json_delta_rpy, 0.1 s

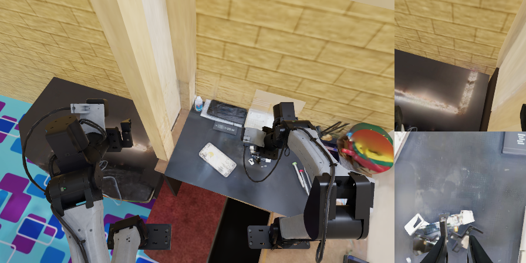R 297 -181 54, 16 27 -95, 97 -21 11, 19. L 274 271 300, 83 -1 -55, 0 -100 1, 98. Camera -12 33 868, 42 1 -91, 0 -100 -1

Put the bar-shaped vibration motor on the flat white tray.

{"right": {"position": {"x": -1.4, "y": 0.6, "z": -4.5}, "rotation": {"roll": -0.2, "pitch": 0.8, "yaw": 0.5}, "grip": 0.18}}
